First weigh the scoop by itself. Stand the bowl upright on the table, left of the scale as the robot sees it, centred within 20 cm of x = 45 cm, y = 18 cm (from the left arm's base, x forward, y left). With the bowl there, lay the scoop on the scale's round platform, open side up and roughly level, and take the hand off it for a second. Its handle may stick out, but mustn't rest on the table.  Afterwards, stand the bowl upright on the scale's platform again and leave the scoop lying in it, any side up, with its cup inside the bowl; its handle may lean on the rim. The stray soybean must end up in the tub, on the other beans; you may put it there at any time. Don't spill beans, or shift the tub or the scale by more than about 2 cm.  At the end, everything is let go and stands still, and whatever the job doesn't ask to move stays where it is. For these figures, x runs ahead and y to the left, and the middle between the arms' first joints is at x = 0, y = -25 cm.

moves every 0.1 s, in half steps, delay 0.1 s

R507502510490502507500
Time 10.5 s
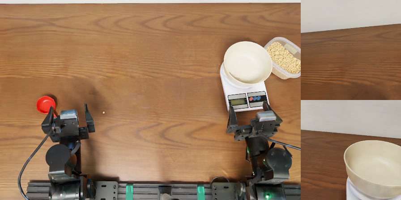C571 R569674304493510599599493508090 L438678307485513598597518513089

R512504521480504514500
R522498536464510526490
R527478547458514538490
R533468558455522544487
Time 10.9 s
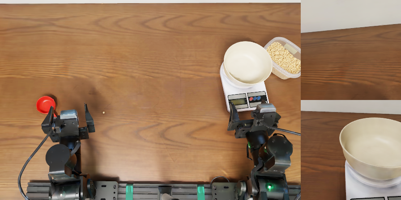C571 R572678308496528596600501504083 L438678307485513598597518513089

R534474561453528545492
R536476565453534545489
R542474568456542542492
R548472570458550536489
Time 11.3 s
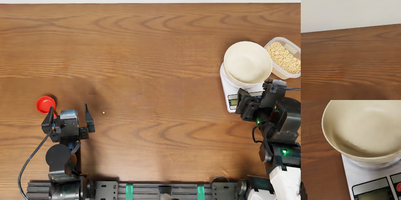C571 R577680318497564577596523484066 L438678307485513598597518513089

R552472570458556532493
R554472569461560526490
R554474569465562519493
R548478557475554512494
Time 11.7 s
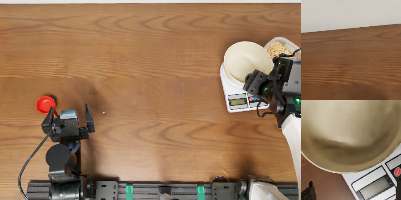C571 R582680326502583555586527457055 L438678307485513598597518513089

R542478549483546506500
R530480530492532502500
R522480523502522499500
R515482513505514497500
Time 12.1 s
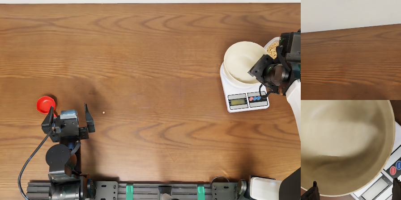C571 R586679332508590543575523438051 L438678307485513598597518513089

R512484512505510497500
R512484512504508498500
R512484510504506498500
R509486509504504498500
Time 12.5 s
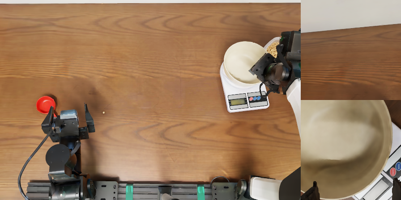C571 R587678333509590543573524436051 L438678307485513598597518513089

R506494504
R505498502
R505498502
hold
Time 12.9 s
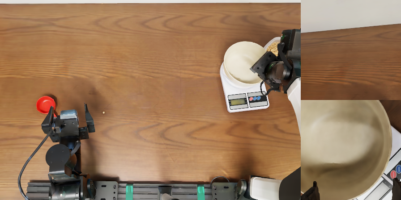C571 R587677333510589544572524435051 L438678307485513598597518513089

hold
hold
hold
R513516498
R527532496
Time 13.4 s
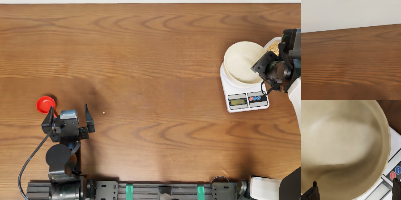C571 R588677334510589544572524435051 L438678307485513598597518513089

R543558492
R548590483492494502500
R531598487488492503500
R513592496488490503500
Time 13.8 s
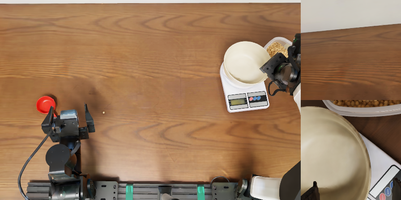C571 R598682335515587547569525432051 L438678307485513598597518513089

R495580504493488504500
R492574506494490505500
R490570503494492505500
R489566501494492505500
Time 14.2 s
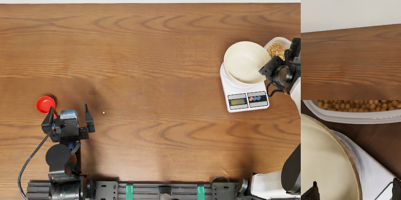C571 R601692339514588546570524433051 L438678307485513598597518513089

R488550493494492505500
R487538486493494504500
R486526485494494505489
R487524486495494504489
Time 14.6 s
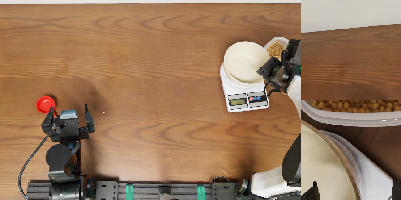C571 R601697340513588546571524433048 L438678307485513598597518513089

R486526485494494505486
R486524485494494505490
R488520488495494503484
R492514493496496502488
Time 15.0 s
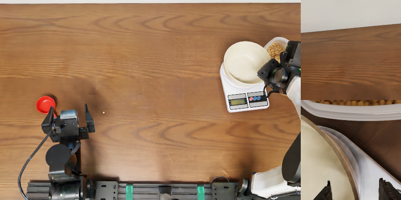C571 R600699339512589544571524434029 L438678307485513598597518513089

R494508496498498501484
R496504500500498500489
R498500501500498500491
hold
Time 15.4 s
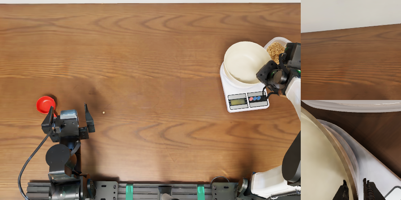C571 R599700338510589544572524434008 L438678307485513598597518513089

R500500500500500500494
R500502500500500500495
R500502500500500500495
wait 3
R500476500
R500450500
R478426504502496499496
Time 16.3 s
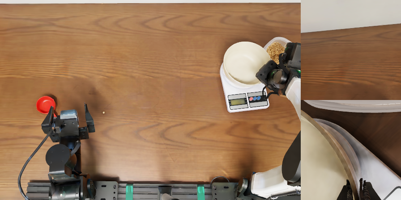C571 R599700338510590543572524435005 L438678307485513598597518513089

R456404515507492496496
R418412524512486497496 L485508492493496495500
R388420539518484496496 L472516483485490487500
R374434537519484498496 L462512476482488482492
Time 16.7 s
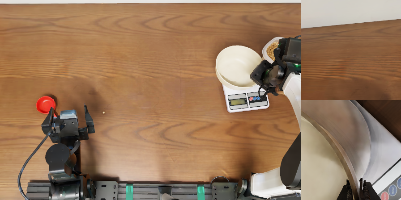C571 R589696336505593536577519439005 L436681306483519597597518514089

R370444530515486499496 L464492475488488479492
R374444528515490499496 L464480477489488478492
R374444530516490501496 L470486479488490479495
R372448534517492503496 L468490480488488479493
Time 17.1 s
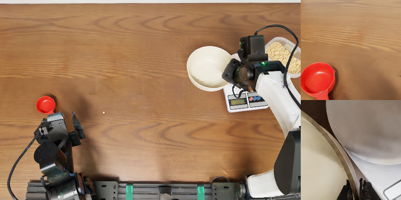C571 R566695337500593537585519452005 L427687301473535590596510525079

R371458532512492503496 L468490480487488482495
R369470528511492504496 L464490480488486484494
R369472528511490504496 L462488481488484488500
R367468529511490504496 L460490482488482490493
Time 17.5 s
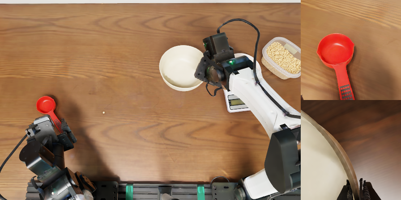C571 R543693339495592538591520463005 L420692296468550581593502536071

R364466531513490505496 L455490482487480491495
R363466529513490505496 L452492479488478493493
R362468527512490505496 L448494476486476494495
R360468528512490505496 L449494478488476497494
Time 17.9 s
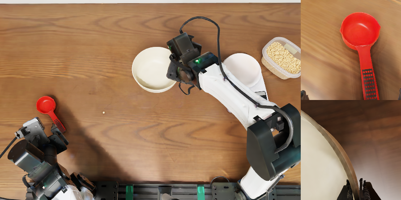C571 R520694341490592538595520475005 L413696292464561570588498547062

R360466528512488507496 L447492479488474499500
R358466525512488507496 L459482489493482504500
R358466525512488507496 L470472497499488507500
R356468524515488508496 L477464502504494509500
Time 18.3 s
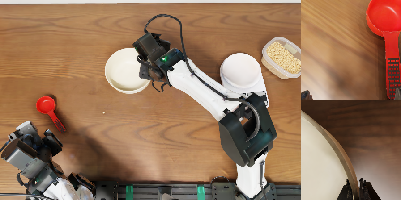C571 R497695343485592537597521487005 L408700288460569561583498556058

R356468524515486508496 L480466505506496508500
R361478521512486507496 L481464507506496508500
R366488521512488507496 L482466509506498508500
R407522519509494505496 L486472507505498506500
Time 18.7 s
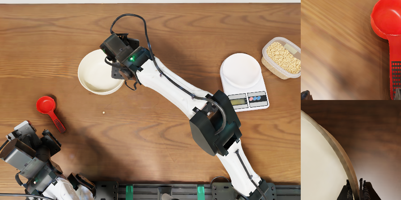C571 R474696345480591537597523498005 L407698288458568561582500557058

R447552515507498501496 L492488502
R478548513 L497496499
R488534512505504502496
R497520508505504502496
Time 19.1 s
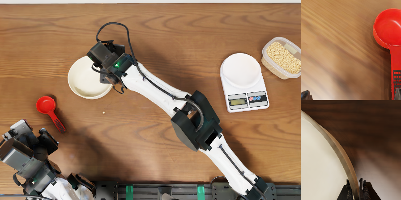C571 R465707345478590536597523503005 L406696289456566561582500558058

R497514508504504500496
R500508504
R502504504
R502506504
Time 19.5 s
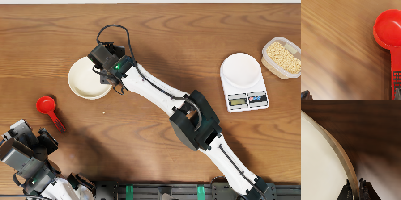C571 R464709346477590537597524503005 L405695289456566561581500558058

R502506504
R503504505
R503506505
R503504505
R503506505
R503504505
R504504505
R504504505
R504504505
R504504503
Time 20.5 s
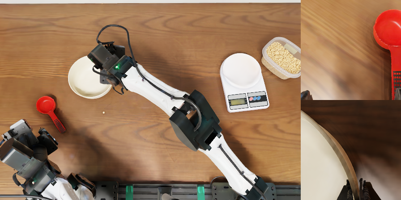C571 R464709346477590538597524502005 L405695289456566561581500558058

R504504503
R504504503502500499540
R504504503502500499540
R500500496498498501529
R494484492497496504507
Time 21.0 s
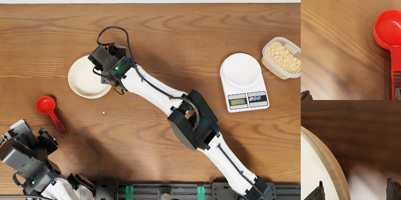C571 R466711347481590540598521500045 L405695289456566561581500558058

R490454494499496507500
R490428494500496509500
R490390489503492510500
R486352485509488514500
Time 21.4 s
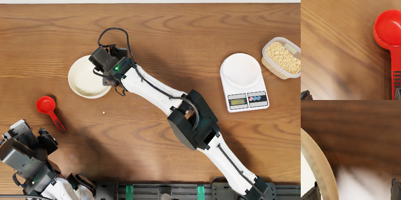C571 R468712345485592537599517500049 L405695289456566561581500558058

R489348441508470507495
R492350397507454501495
R475372357502438490492
R454400342497430484495
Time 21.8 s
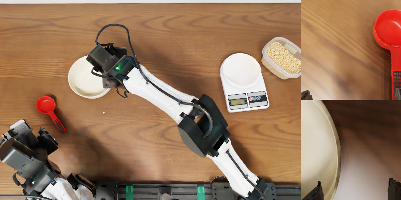C571 R470698336484592536599512511044 L405695289456566561581500558058

R432440362494432483494
R414458388495438489500
R426504440495460498500
R461568470491476495500
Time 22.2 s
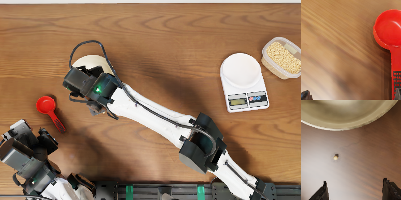C571 R460690314486595528591501542037 L405695289456566561581500558058

R486588485490488494500
R500582491489494492500
R500546491492496497500
R496518493494496501500
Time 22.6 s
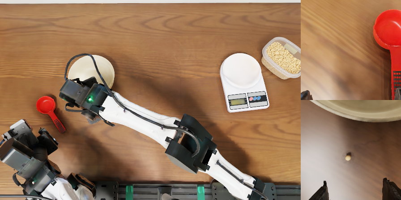C571 R457702312489596525588498547037 L405695289456566561581500558058

R496502493495496503500
R495498494495496503500
R495498494495496503500
R495498494495496503500
R496496495495496504500
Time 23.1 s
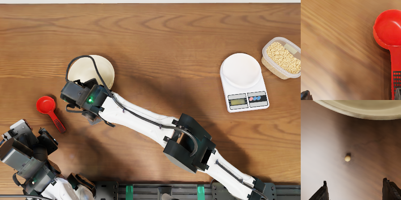C571 R457704312489597524588498548037 L405695289456566561582500558058

R496496497
R497496499
R498496501
R499496503
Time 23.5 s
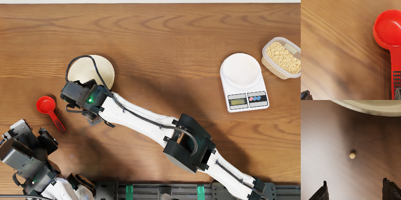C571 R457704311488597522587500550037 L405695289456566561582500558058

R500496504
R500496504
R502496504
R501496502
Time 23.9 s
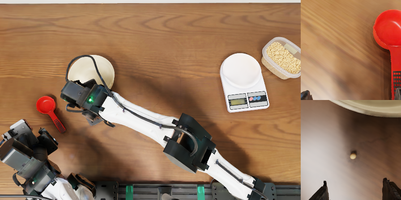C571 R457704311488597521587500549037 L405695289456566561582500558058

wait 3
R500518500
R498538501
R499558503
R496570506
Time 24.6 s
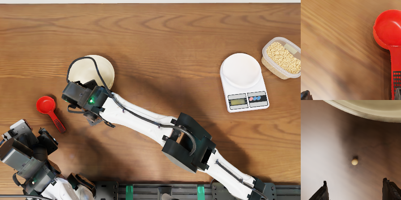C571 R456707312486596522587501549037 L405695289456566561582500558058

R498572510
R504578507496502491500
R508568503496500491500
R505554502497500495500
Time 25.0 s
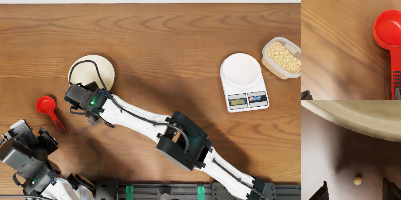C571 R455717313486597522587501549037 L405695289456566561582500558058

R502534499
R505528497
R507526496497500495500
R507526496497500495500
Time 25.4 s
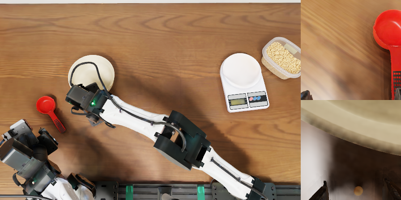C571 R454717314486596523587502549037 L405695289456566561582500558058

R507526496497500495500
R507526496497500495500
R505522497
R504514498
R504512498
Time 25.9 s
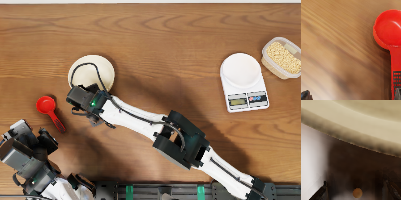C571 R454719313487597522587501549037 L405695289456566561582500558058

R504512498
R504512498
R504512498
R504514498
R504512498
R504512498
R504512498
R504512498
R504512498
R505504497499500498495
R506498495499500498495
R507498496498500496494
R509500496500500496494
R506498499501500497494
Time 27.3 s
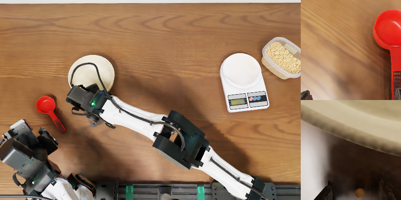C571 R454719313486597522587502549030 L405695289456566561582500558058

R506498499501500497494
R509498500501500497494
R509498500502500495494
R513498498502500495494
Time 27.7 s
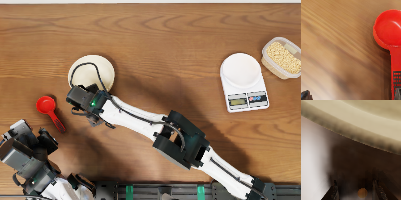C571 R454719313485597521587503549022 L405695289456566561582500558058

R512498501503502496494
R509498500503500496494
R509498500502500495494
R509500500502502495495
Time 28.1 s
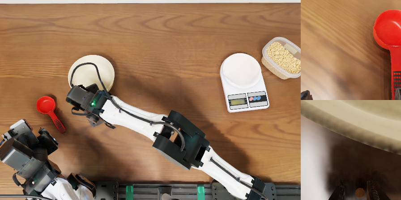C571 R454719313485597521587503549013 L405695289456566561582500558058

R507498501503500496495
R505498502501500497495
R504500500501500497495
R502500499502500499495
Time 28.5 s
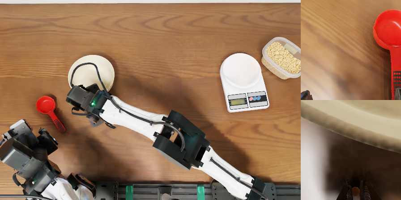C571 R454719313486597522587501549005 L405695289456566561582500558058

R502500499502500499495
hold
R504500498500500500507
hold
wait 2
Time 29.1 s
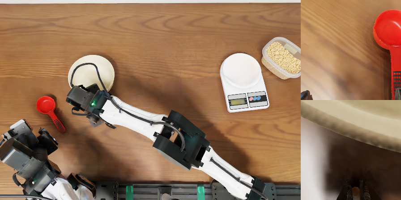C571 R454719313486597522587501549005 L405695289456566561582500558058

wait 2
R504474498
R504446498
R513410505500502500500
R510376515504504507500
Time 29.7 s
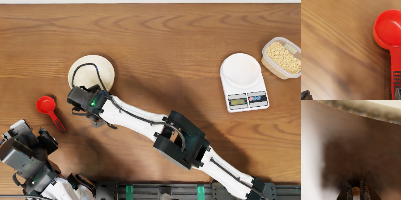C571 R459719311494598519587496549005 L405695289456566561582500558058

R538368542509512518500
R571368559513520527500
R609372565512524525500
R622386563511526522500
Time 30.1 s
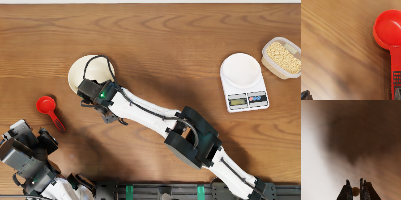C571 R473711315499598518590493543005 L405695289456566561582500558058

R620402555511524517500
R618414549511522517500
R618414551511520517500
R620412555512520516500
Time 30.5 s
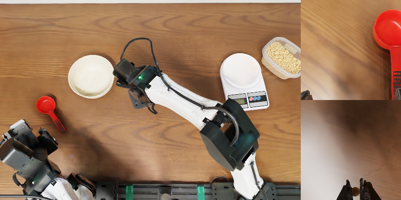C571 R502703324503598518596493526005 L405695289456566561582500558058

R620412555513520518500
R619416553515520517500
R619418553515518517500 L512510512
R619420553515516517500 L526520521
